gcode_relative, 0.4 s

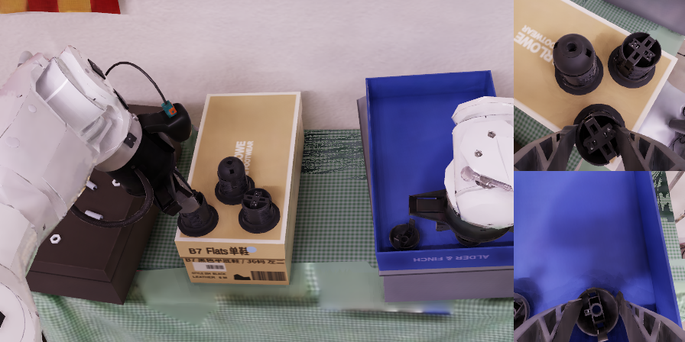R 536 -79 153, 37 0 -93, 0 -100 -1, 35. L 578 270 148, 16 -35 -92, -84 -53 6, 36. Camera -2 3 957, 61 18 -78, 11 -98 -14

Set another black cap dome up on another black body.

T1 G91 G1 X1.4 Y-0.3 Z14.4 A0.0 B0.0 C0.0 S24.6
T2 G91 G1 X0.9 Y-1.3 Z-1.6 A3.0 B2.1 C-0.4 S25.5
